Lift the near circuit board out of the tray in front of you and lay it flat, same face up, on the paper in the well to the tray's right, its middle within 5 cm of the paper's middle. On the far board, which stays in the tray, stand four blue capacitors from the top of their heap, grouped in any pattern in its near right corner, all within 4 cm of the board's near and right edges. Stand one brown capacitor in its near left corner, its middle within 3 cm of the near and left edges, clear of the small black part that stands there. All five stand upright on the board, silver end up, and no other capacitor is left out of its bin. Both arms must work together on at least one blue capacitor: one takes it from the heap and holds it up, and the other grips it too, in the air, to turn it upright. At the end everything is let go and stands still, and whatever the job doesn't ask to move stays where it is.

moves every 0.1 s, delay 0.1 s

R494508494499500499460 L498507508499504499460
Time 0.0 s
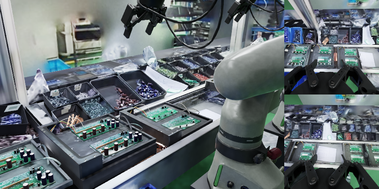C521 R604528556465586537571499571087e699486437 L495529449466587536572500569088e612486355

R489516487498500498460 L496515517498508498460
R483521483497501498460 L493520525498510497460
R483520484498501498460 L492519526499511498460
R483520483498500498460 L493518524499511498460
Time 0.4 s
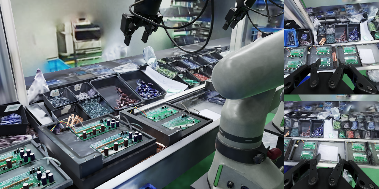C521 R599535551467588534571499571062e699486437 L494536456472589537580500560062e604479356

R482520482497500498464 L494520523498511497463
R482520483497501498473 L493520525498511497472
R482520484497501497482 L493519526498510497482
R483521483497500498491 L493520524498510497491
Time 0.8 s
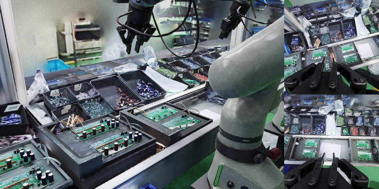C521 R592545542472591531571499570022e698483440 L491546468483591538590498544021e589469363

R483520482497500498500 L493519524498511498500
R482520482498501498500 L493519524498511498500
R482520482498501498500 L494520525498511497500
R482521483497500498500 L493519525498511497500
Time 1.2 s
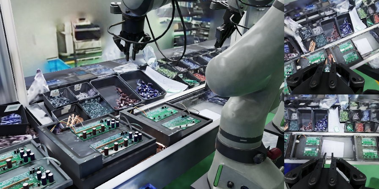C521 R585554534475593527572499570021e695479444 L489554477492593536596497529020e575462372

R483521483497500498500 L492519525499511497500
R482520483497501498500 L493519525498510497500
R482520482497501498500 L493520524498510497500
R482520482497500497500 L493520525498511497500
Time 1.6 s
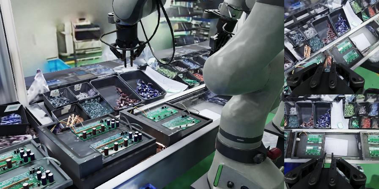C521 R579562528478595523572500569021e691474448 L486562486501594534599494515020e565459384

R482520482498500497500 L493520524498511497500
R482520483498501498500 L492519524498511497500
R482520482497501498500 L493519525498511497500
R482520482497500498500 L493519525498511497500
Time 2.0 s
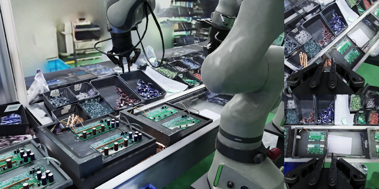C521 R572570520482596520572499569021e683468454 L483571496509595529600491498020e556459400

R481520482497500498500 L493520524498510497500
R483521482497501498500 L493519524498510497500
R483521482497501498500 L493520524498511497500
R482520483497501498500 L493519525498511497500
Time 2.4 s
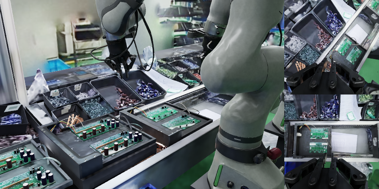C521 R565580512486598515573500569021e671463461 L481581507518596523597486481020e549464420

R482520482497500498500 L493520525498511497500
R482520483497500497500 L493519524498510498500
R483520484497501497500 L493519524498510497500
R482521484498501498500 L493519524498511497500
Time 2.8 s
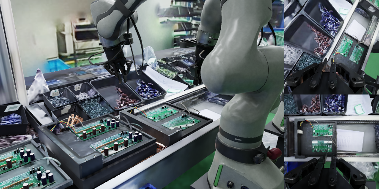C521 R559588505490599511573500568021e661460467 L478588516524596517593483467020e544471433

R483521484498500498500 L492520524497511497500
R483522483498500498500 L493520525497510497500
R482521484497501497500 L493519525497511497500
R483522484497501497500 L492518522498510498500
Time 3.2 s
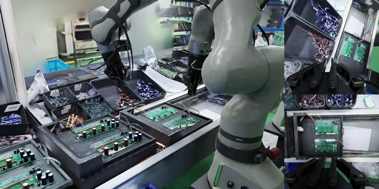C521 R551598496494600507574500568021e646460476 L476598527531595508584477452020e536484446

R483521485497500498500 L493516520498509498500
R483522485498500498500 L496508511499505499500
R484522484498501498500 L497502503
R489513491 L499498498
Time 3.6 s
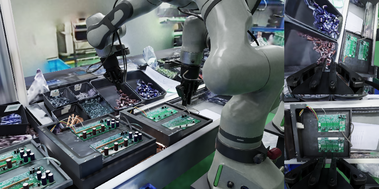C521 R546606490497600503574500567021e635461485 L474603532532595504580475445020e532492452

R492511494499500499500
R493511493499500499500
R491515490498500498500
R493511495
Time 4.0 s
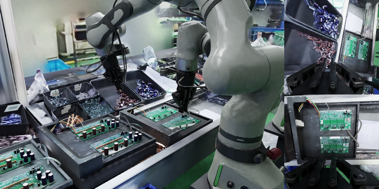C521 R542612487499600501574500567021e628464491 L474603532533594504580475445020e532492451

R496508498
R498507497
R497508498
R497508499
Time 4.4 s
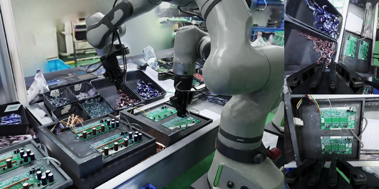C521 R541616485500600501574500567021e623467494 L474603532532595504580475445020e532492451

R498508498
R498507498
R497506499
R498504500
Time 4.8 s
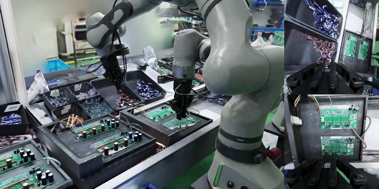C521 R541618485500600501574500567021e621468495 L474603532532595504580475446020e532492451

R499502499
hold
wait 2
R500509499499500499500 L502501501504501500500
R501519498 L504503503507503500500
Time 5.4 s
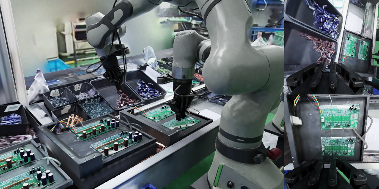C521 R540619485500600500574500567021e619469496 L474603532532595504580475445020e532491451

R500521498 L508505503512504500500
R499515500 L510505505515505501500
R499509500 L511505505517505501500
R499510499 L511505505517506501500
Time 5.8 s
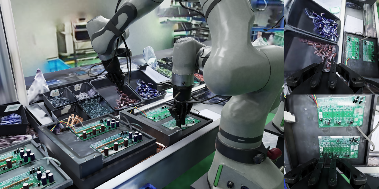C521 R541626484501600500574500567021e614472499 L477605534532593519576487436020e532487447

R500508499500500500478 L509506505517506500500
R499502501500500500478 L510506505517505500500
R499499501500500500481 L509506505516505501500
R500499500500500500490 L509506505515505501500
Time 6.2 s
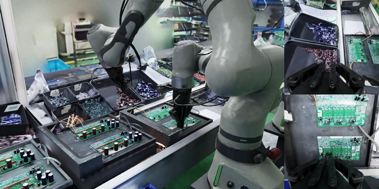C521 R541629484501600500574500567007e612474499 L480607537534586538570504429020e531484443

R501500499500500500495 L506504504510503500500
R500500499500500500495 L502504502505501500500
R500499499500500500495 L502505503503501501500
R500499500 L503507504
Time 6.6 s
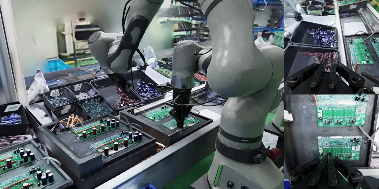C521 R541629484501600500574500567005e612474499 L483609538535581547567514427020e529484441

L503508503503500500500
L502505503503501500500
L501504502
L500502501
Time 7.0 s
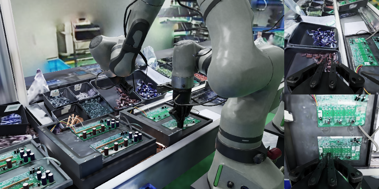C521 R541628484501600500574500567005e613473499 L484612539535580549566516426020e529485442

hold
hold
hold
hold
R500490500 L501506503497500496500
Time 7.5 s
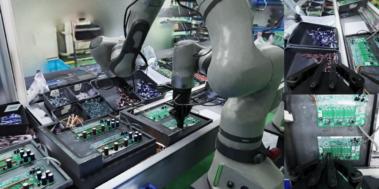C521 R541628484501600500574500567005e613473498 L484612539535580549566517427020e528486442

R500479500 L502511506494501493500
R502468501 L502516509492502492500
R503466501 L503517511492501492500
R507468508 L504513508495501495500
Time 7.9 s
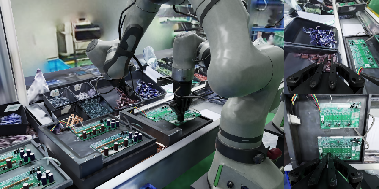C521 R541617485500600500574500567005e622468494 L486618542545579541566502425020e525492446

R510471514 L503508505
R512475515 L503504501
R513479515 L505506503
R515483519 L505509505
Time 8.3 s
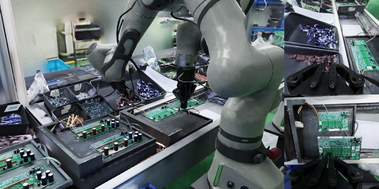C521 R545606491501600500574500567005e633462487 L487621544546579540565500424020e524496449

R517488524 L503506504500500501480
R517491524 L500501502500500501480
R517494524 L500498499499500500484
R518496525 L500499499499500500488
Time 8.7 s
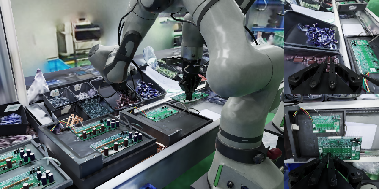C521 R552602500501600500574500567005e640460482 L488623545545580540566500425013e524497450

R518500526 L500499499500500500488
R517503526 L500499499500500500488
R516505525
R517507525
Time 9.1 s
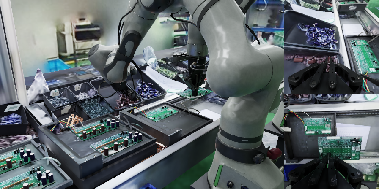C521 R560602511501600500574500567005e643459481 L488623545545580540566500425013e524497450

R517510524
R516512524500499501495
R514515523
R514517523
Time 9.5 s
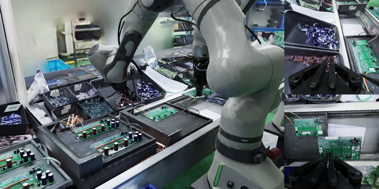C521 R567606521500600499574500567005e643460484 L488623545545580540566500425013e524497450

R513520522
R512521521
R510524519
R510525518
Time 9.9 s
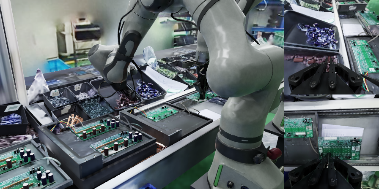C521 R573615530500600499574500568005e639461493 L488623545545580540566500425013e524497450

R508527515
R507528514
R505530511
R504531509
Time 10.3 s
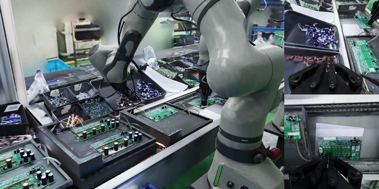C521 R577626536500600499574500568005e632466505 L488623545545580540566500425013e524497450

R501532506
R500531505
R499519504
R499516502
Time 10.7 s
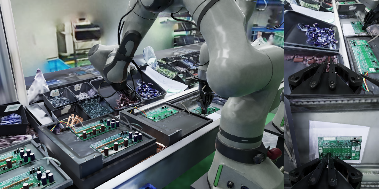C521 R579639538500600499574501568005e624473515 L488623545545580540566500425013e524497450

R499515502
R499520500
R498515501
R498510502
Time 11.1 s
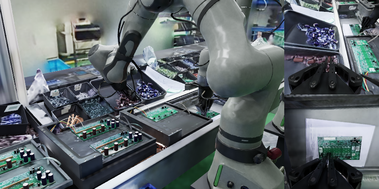C521 R579645538500600499574501568005e618478518 L488623545545580540566500425013e524497450

R499509501
R499510501
R499509501
R499507501
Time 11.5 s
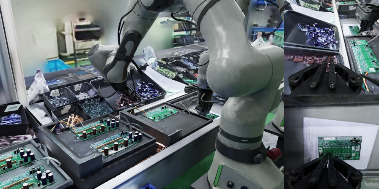C521 R579649538500600499574500568005e615481520 L488623545545580540566500425013e524497450

R499508500
R499508501
R499506501
R499502501
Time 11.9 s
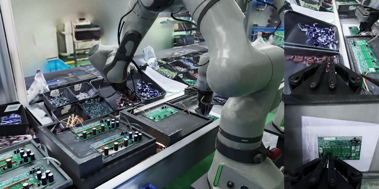C521 R579651538500600499574500568005e613483521 L488623545546580540566500425013e524497450

hold
hold
R500504501 L501490500
R500508501 L501479499499499500490
R499510500 L504475494493497504490
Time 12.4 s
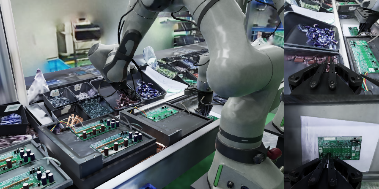C521 R579652538500600499574500568005e613484521 L488620545545580540566500425013e525495449

R499509500 L507480488487496508490
R499504501 L512488487484495511490
L512491486484495511490
R500501501500500500515 L510495482485495510490
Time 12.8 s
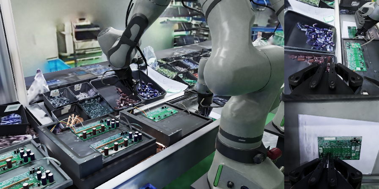C521 R578654538500600499574500568005e611486522 L491612541534590527571495429013e535486447

R500501500500500500515 L510495482485495510490
R500501500500500500514 L511497482485494510490
R500500500500500500506 L512497483484494511490
R500490500 L512499482485495511490
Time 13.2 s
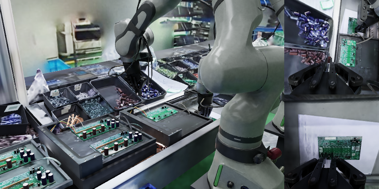C521 R578655538500600499574500568019e612484521 L497610532518598506578490438013e546481447

R500479500 L511499482485495510490
R501470499 L511499482485495510490
R502469499 L510499483484495511490
R499470504497499502506 L511500485485495511490
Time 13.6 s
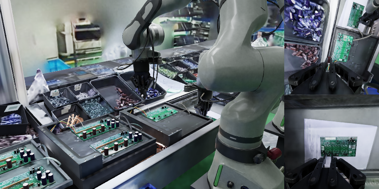C521 R578646538500600500574500568019e618479519 L502610525506599487583488446013e553480448

R497468509495499505506 L510502486486495510490
R499477510496499504500 L504501491492497506490
R497481510494499505500 L503500493493498505490
R488479510491498508500 L504500490491496506490
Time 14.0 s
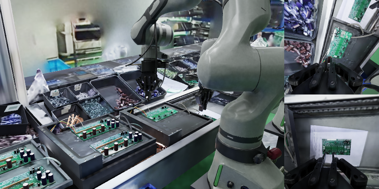C521 R577635542495600495573507568026e632472520 L506610520497595470587488453013e559481452

R490473522490498510500 L508502490489496508490
R493474523489498510500 L509503493490497508490
R487476516489498510500 L506502490490497508490
R486475518490498510500 L505501490490497507490
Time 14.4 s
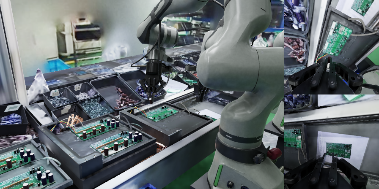C521 R573625551482597481569526567026e646472525 L510611515490589456591490459013e562484455

R490476521490498509500 L506503492490497507490
R489476520490498509500 L507504492490497507490
R488477520490498510500 L506503492490497507490
R488476520490498510500 L507503492491497507490
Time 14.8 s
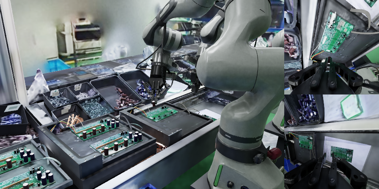C521 R568615560470590468563544564026e656475531 L514613510484580443593493465013e566490459

R488476521490498510500 L506504492491497508490
R488476521491498509500 L506506492490497508490
R489477520491498509500 L505508494492498506490
R490479517492498508500 L503509497495498504490
